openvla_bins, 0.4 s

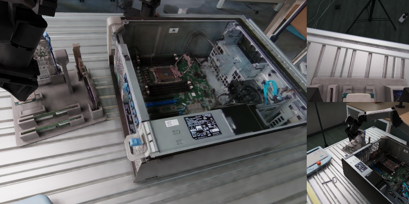R -316 -25 450, -64 64 43, -45 -76 47, 35. Camera 476, 18 -57 -80

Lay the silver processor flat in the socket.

128 128 129 129 129 128 87
